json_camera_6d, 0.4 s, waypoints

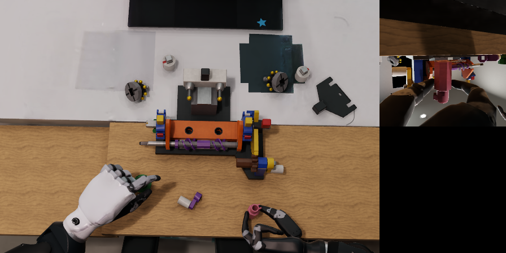R 131 173 1084, -41 -72 55, -90 40 -15, 22, tips 10 93 162, 10 139 177, -5 101 117, -19 108 113, -38 117 111. L -73 115 1011, 78 -14 60, 39 -64 -66, 35, tips 10 101 158, 11 159 162, 26 112 111, 34 109 111, 57 108 108. Camera 1117, 0 -35 -94
{"right": {"position": [0.131, 0.173, 1.084], "rotation": [0.113, 0.561, 0.820, -0.904, 0.400, -0.150], "gripper": 0.022, "thumb": [0.010, 0.093, 0.162], "index": [0.010, 0.139, 0.177], "middle": [-0.005, 0.101, 0.117], "ring": [-0.019, 0.108, 0.113], "little": [-0.038, 0.117, 0.111]}, "left": {"position": [-0.073, 0.115, 1.011], "rotation": [-0.483, -0.752, 0.449, 0.391, -0.644, -0.658], "gripper": 0.035, "thumb": [0.010, 0.101, 0.158], "index": [0.011, 0.159, 0.162], "middle": [0.026, 0.112, 0.111], "ring": [0.034, 0.109, 0.111], "little": [0.057, 0.108, 0.108]}}

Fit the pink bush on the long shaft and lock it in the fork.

{"right": {"position": [0.134, 0.162, 1.060], "rotation": [0.112, 0.556, 0.824, -0.906, 0.397, -0.145], "gripper": 0.004, "thumb": [0.010, 0.093, 0.162], "index": [0.010, 0.139, 0.177], "middle": [-0.005, 0.101, 0.117], "ring": [-0.019, 0.108, 0.113], "little": [-0.038, 0.117, 0.111]}, "left": {"position": [-0.073, 0.115, 1.011], "rotation": [-0.476, -0.755, 0.451, 0.393, -0.641, -0.659], "gripper": 0.040, "thumb": [0.010, 0.101, 0.158], "index": [0.011, 0.158, 0.162], "middle": [0.026, 0.113, 0.111], "ring": [0.034, 0.109, 0.111], "little": [0.057, 0.108, 0.108]}}
